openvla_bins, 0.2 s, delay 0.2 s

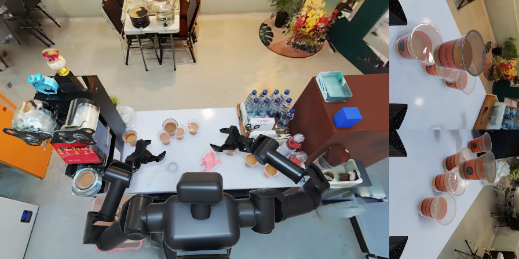R 118 49 1291, -71 -15 69, 54 -75 40, 105. L -214 101 1282, 51 -33 79, 79 54 -29, 105. Camera 1328, 0 -47 -88

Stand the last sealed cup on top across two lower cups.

163 140 132 129 130 134 254 128 128 128 128 128 128 255
